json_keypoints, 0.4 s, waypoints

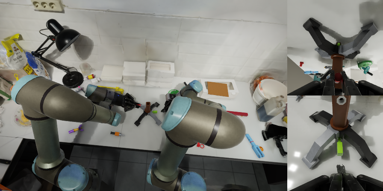R 468 -158 44, -5 50 -87, 100 10 0, 1. L 451 18 125, 6 -87 -50, 99 11 -7, 14. Camera -96 -38 1053, 56 2 -83, 6 -100 2
{"right": {"points": [473.7, -218.1, 147.7, 457.3, -159.5, 43.8, 477.7, -157.5, 43.7]}, "left": {"points": [443.8, 121.4, 184.6, 467.5, 19.3, 123.6, 433.5, 15.7, 126.1]}}

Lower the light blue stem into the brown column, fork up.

{"right": {"points": [473.8, -218.2, 147.7, 457.7, -159.5, 43.8, 477.6, -157.5, 43.8]}, "left": {"points": [442.8, 126.7, 185.4, 459.6, 23.9, 125.0, 439.4, 21.8, 126.5]}}
